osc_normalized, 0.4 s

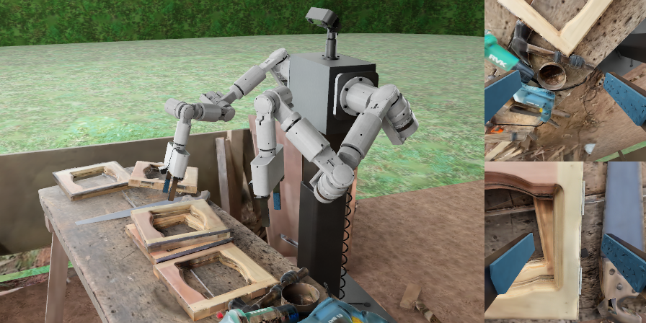R 577 -148 112, 27 2 -96, 4 -100 -1, 73. L 404 434 263, -8 0 -100, -66 -75 5, 94. Camera 944 1679 913, -32 -88 -34, -94 34 0

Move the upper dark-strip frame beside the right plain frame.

[0.016, -0.012, -0.317, 0.000, 0.000, 0.000, -0.53, 0.000, 0.000, 0.000, 0.000, 0.000, 0.000, -1.00]
